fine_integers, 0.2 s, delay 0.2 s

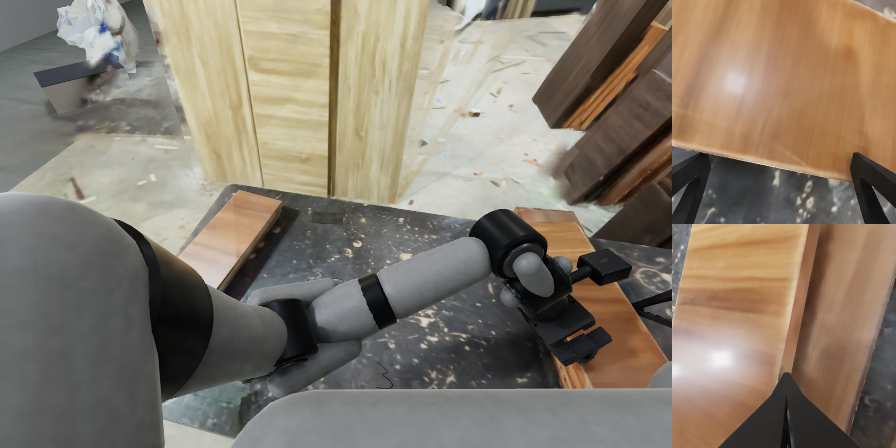R 336 -422 131, 48 48 -73, 18 -87 -45, 0. L 301 -282 129, -7 -62 -78, -96 -17 23, 89. Base. Camera 64 62 608, 70 0 -72, 0 -100 -1
33626,-42176,13093,-25340,-717,-7253,0,30068,-28246,12856,19936,-15424,4613,8892,0,0,0

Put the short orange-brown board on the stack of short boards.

35332,-37861,12774,-25222,-1146,-7463,0,31449,-24111,12723,20364,-15034,4734,8890,-1,-5,2
